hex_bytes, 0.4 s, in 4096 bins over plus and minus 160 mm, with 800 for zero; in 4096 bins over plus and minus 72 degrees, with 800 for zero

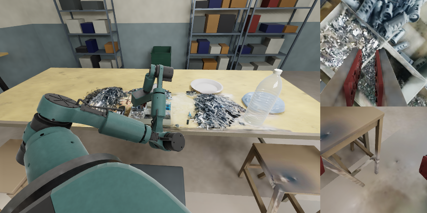R 727 640 71, 60 58 55, 67 2 -74, 86. L -107 478 658, -25 91 33, 78 -1 62, 11. Base. Head 47 36. Camera 574, -1 59 81, 100 1 0

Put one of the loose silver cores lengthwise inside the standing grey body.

8008008008008008000007C97BD82C8087D5787E0B800800800800800
